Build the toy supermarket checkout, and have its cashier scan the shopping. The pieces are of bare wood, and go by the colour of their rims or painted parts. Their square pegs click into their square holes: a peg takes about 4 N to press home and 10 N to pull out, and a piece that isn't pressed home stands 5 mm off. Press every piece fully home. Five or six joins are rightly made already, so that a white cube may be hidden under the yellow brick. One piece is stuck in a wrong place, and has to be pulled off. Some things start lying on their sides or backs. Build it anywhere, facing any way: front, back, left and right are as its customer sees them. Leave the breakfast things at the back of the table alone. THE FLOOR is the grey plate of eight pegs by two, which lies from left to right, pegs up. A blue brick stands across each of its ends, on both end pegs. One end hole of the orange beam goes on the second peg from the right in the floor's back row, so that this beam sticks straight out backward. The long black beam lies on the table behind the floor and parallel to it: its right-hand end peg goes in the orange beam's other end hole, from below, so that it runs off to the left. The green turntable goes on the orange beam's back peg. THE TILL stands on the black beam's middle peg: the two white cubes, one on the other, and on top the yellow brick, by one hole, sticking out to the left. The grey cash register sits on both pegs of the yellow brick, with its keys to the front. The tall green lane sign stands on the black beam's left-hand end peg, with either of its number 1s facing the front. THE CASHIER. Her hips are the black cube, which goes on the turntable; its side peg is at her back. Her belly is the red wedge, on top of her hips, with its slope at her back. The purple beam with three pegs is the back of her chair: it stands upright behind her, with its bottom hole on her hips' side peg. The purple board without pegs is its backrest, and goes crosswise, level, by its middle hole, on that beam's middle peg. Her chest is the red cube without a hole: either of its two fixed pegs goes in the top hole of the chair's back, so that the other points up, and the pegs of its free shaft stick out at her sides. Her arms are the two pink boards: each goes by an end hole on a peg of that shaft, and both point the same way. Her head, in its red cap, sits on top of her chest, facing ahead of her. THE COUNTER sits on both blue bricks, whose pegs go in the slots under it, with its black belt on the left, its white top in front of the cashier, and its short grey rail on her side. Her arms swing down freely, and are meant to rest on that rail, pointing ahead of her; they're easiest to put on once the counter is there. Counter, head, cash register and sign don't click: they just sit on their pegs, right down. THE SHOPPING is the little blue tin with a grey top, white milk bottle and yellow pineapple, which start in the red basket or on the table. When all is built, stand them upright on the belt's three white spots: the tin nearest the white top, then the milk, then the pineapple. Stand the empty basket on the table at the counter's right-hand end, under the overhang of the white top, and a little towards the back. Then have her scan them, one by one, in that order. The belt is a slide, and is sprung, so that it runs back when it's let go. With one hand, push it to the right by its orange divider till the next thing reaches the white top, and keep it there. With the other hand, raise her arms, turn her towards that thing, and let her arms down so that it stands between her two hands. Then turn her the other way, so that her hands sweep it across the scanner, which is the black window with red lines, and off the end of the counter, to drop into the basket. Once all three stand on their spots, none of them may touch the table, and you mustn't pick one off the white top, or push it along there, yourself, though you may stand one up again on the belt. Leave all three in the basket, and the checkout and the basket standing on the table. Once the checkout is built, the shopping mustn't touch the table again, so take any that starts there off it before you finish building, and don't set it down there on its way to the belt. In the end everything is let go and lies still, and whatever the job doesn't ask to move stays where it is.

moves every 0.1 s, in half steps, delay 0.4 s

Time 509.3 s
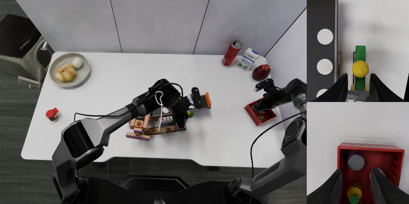C565 R616700336492599515588500547031 L526673316535594505517499401023

L463492550502496498507
L457498551502496500507
L448500559502496500500
L457500547
